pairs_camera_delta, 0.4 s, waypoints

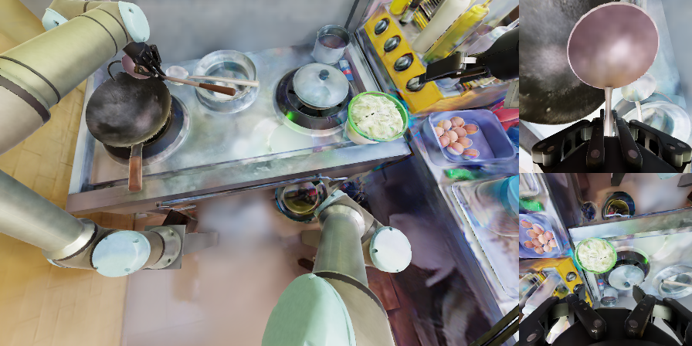R 410 -213 402, 2 -19 98, -100 3 3, 88. L -400 -396 720, 23 30 93, 31 -92 22, 15. Camera 740, -1 -31 -95

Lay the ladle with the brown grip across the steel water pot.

L: position x=+116 y=-121 z=+59 rotation rx=+4.7 ry=-4.5 rz=-3.4 grip=-15
